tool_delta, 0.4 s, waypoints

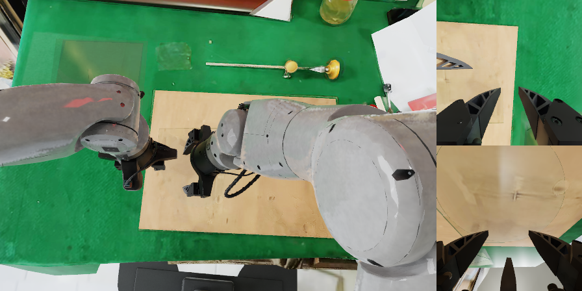R -76 714 182, -50 87 -1, 1 0 -100, 79. L -159 694 181, -2 100 -5, -100 -2 -1, 43. Camera 750, 0 95 32, 100 0 0

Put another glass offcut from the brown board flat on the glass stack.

R505503515501500500501 L502502533500500500501
